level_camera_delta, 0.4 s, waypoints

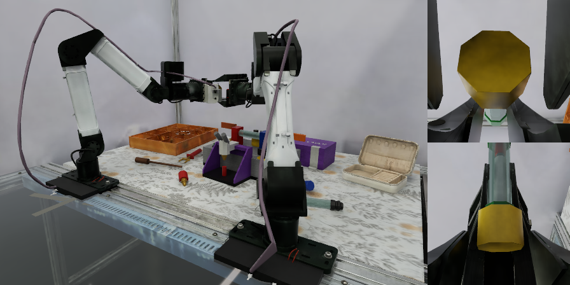R 6 83 1047, -68 -1 73, 0 100 1, 57. L -16 85 1097, 77 1 63, -1 100 0, 21. Camera 350, 0 26 97, 100 1 0

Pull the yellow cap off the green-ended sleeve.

R503500504499503500499 L500500500500500500479
